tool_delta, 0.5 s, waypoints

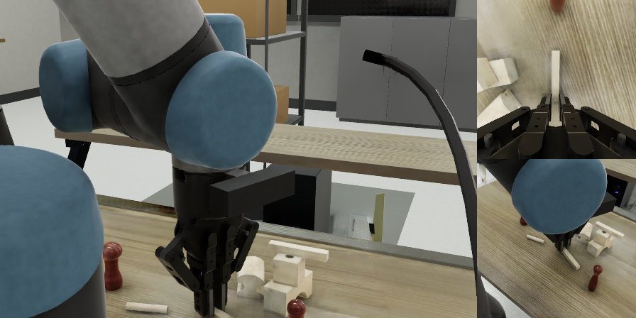R -30 319 545, 0 100 0, -72 0 -69, 10. Camera 343, 0 28 96, 100 0 0

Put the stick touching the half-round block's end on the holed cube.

R500501482500500501491
